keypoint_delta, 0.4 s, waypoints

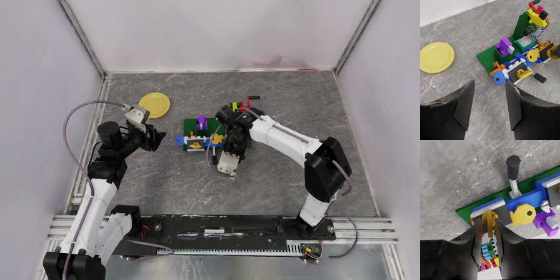R 55 850 435, -21 98 2, -93 -20 31, 21. L -204 740 448, 54 28 79, 83 -5 -55, 47. Camera 962, -3 88 48, 100 3 0

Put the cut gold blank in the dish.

R517467488474497501488494508 L500500500512499492488501508
